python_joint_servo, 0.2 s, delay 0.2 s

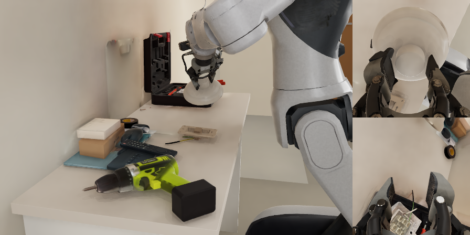R joints -5 -5 -15 -106 -101 -31 -48, 306 -225 173, 2 83 -55, 76 35 55, 50. L joints 34 -40 -14 -124 20 7 -46, 290 5 158, 13 -64 -75, -87 -45 23, 46. Camera 80 1227 388, 24 -93 -28, -97 -24 -1
right.servo_j([-0.083, -0.087, -0.269, -1.847, -1.766, -0.539, -0.833])
right.gripper.move(0.050)
left.servo_j([0.590, -0.702, -0.239, -2.171, 0.346, 0.127, -0.797])
left.gripper.move(0.046)

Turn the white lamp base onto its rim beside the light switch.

right.servo_j([0.039, -0.225, -0.222, -1.747, -2.050, -0.751, -0.952])
right.gripper.move(0.052)
left.servo_j([0.451, -0.918, -0.138, -2.140, 0.454, 0.370, -1.142])
left.gripper.move(0.000)
